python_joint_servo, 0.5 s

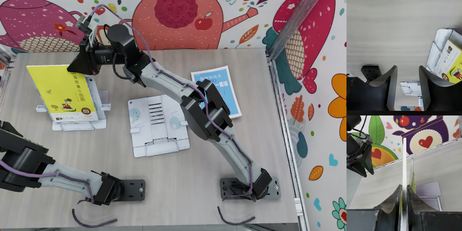R joints 47 143 121 24 -45 28, 361 342 227, -3 100 3, 89 4 -45, 7. L joints 66 110 99 -80 0 -25, 144 522 145, -1 -2 -100, 100 2 -1, 35. Camera -23 28 810, 35 0 -94, -2 -100 -1
right.servo_j([0.812, 2.500, 2.113, 0.427, -0.793, 0.493])
right.gripper.move(0.007)
left.servo_j([1.159, 1.916, 1.725, -1.398, 0.000, -0.434])
left.gripper.move(0.035)

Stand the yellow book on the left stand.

right.servo_j([0.811, 2.511, 2.115, 0.416, -0.791, 0.492])
right.gripper.move(0.000)
left.servo_j([1.159, 1.916, 1.724, -1.398, 0.000, -0.434])
left.gripper.move(0.034)
